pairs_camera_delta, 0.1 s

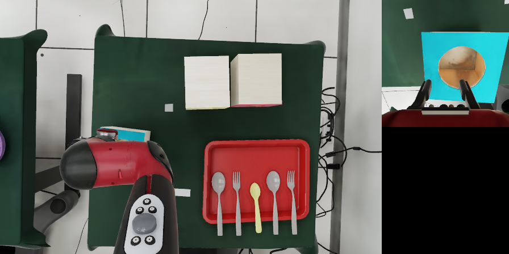R -213 47 875, -2 -10 99, -12 99 10, 44. Camera 1050, 1 2 -100

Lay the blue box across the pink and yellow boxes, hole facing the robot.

position x=+25 y=-24 z=-7 rotation rx=+1.6 ry=+1.6 rz=+0.5 grip=+1
